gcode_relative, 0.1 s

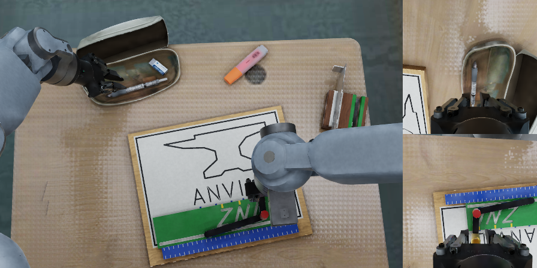R 335 -87 89, -1 0 -100, -5 100 0, 29. L 609 205 58, 14 -49 -86, 96 28 0, 19. Camera 110 50 1324, 28 -1 -96, -4 -100 0

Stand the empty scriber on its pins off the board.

T1 G91 G1 X-0.3 Y-0.3 Z-9.3 A0.0 B-0.4 C-0.4 S30.1
T2 G91 G1 X0.0 Y0.0 Z0.0 A0.0 B0.0 C0.0 S18.5
